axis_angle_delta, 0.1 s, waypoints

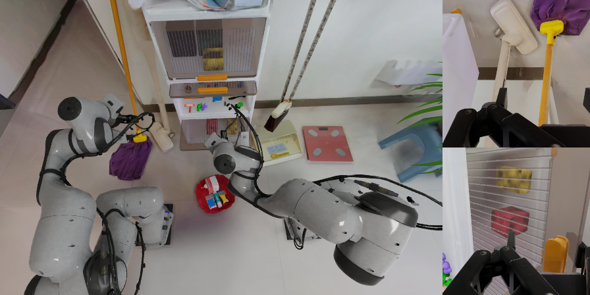R 290 3 282, 67 -2 -74, -74 -1 -67, 63. L 349 443 399, 50 0 -87, 0 100 0, 89. Camera -198 22 1136, 47 0 -88, -4 -100 -2

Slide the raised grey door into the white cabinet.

right position: 2.9 0.8 0.5; rotation: 0.11 -0.99 0.06 8.9; gripper: 6.2
